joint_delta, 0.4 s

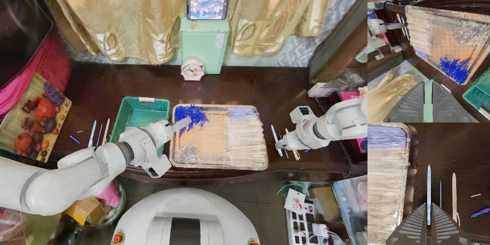R joints 40 -64 -115 -85 116 -54 -21, 510 -367 17, 14 3 -99, 13 -99 -1, 8. L joints -70 38 163 -141 19 49 7, 519 18 192, 65 -54 -53, 3 72 -69, 18. Camera 241 -4 722, 46 5 -89, 6 -100 -2

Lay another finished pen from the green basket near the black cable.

R498500499501497502498515 L502505499500503499497502
